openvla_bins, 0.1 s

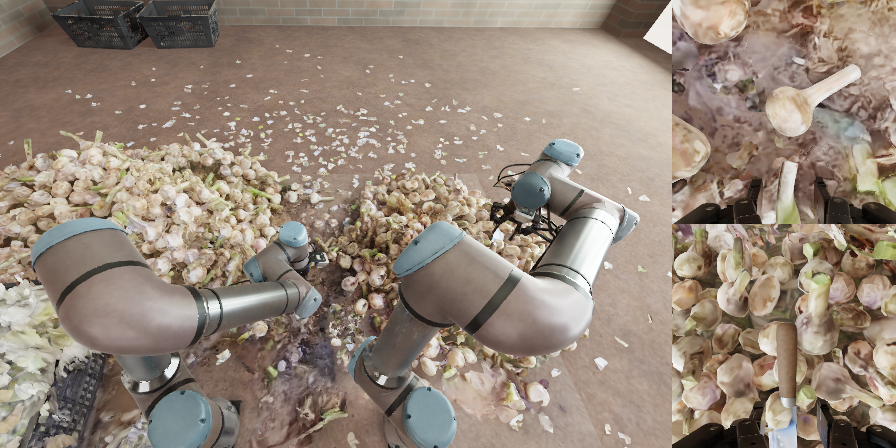R 524 27 919, -2 63 78, -83 -44 34, 45. L -124 217 1041, -2 63 78, 18 -77 62, 45. Camera 964, 1 -63 -78

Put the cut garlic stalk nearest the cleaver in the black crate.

128 128 128 128 128 128 129 128 128 128 128 128 128 14
